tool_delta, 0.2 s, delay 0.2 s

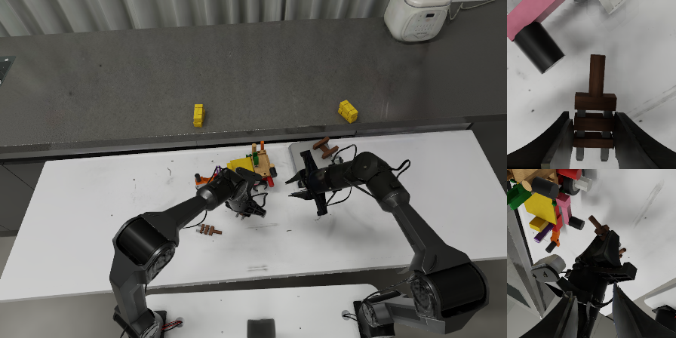R 88 713 388, -68 71 19, 27 48 -83, 25. L -46 871 400, 8 99 15, 88 0 -47, 28. Camera 933, -1 85 53, 100 2 0

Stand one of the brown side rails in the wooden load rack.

R500500500500500500501 L497510443503517511472
